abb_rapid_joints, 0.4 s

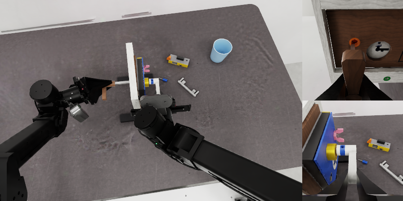R joints 48 96 66 -11 43 31, 380 -57 176, 87 -5 -49, -6 -100 -1, 11. L joints -6 117 63 51 72 93, 439 98 177, 22 -97 -1, 0 1 -100, 17. Camera 149 -6 747, 35 -4 -94, -14 -99 -1
T_ROB_R: MoveAbsJ [48.3,95.6,66.2,-11.0,43.5,31.0], vmax, fine, tool0;
T_ROB_R: g_MoveTo 10.6;
T_ROB_L: MoveAbsJ [-6.4,116.9,63.0,51.3,71.8,93.3], vmax, fine, tool0;
T_ROB_L: g_MoveTo 16.8;

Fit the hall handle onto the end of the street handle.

T_ROB_R: MoveAbsJ [48.6,96.3,66.8,-11.5,43.6,31.4], vmax, fine, tool0;
T_ROB_R: g_MoveTo 0.0;
T_ROB_L: MoveAbsJ [-6.5,118.2,64.1,51.9,73.1,92.4], vmax, fine, tool0;
T_ROB_L: g_MoveTo 0.0;
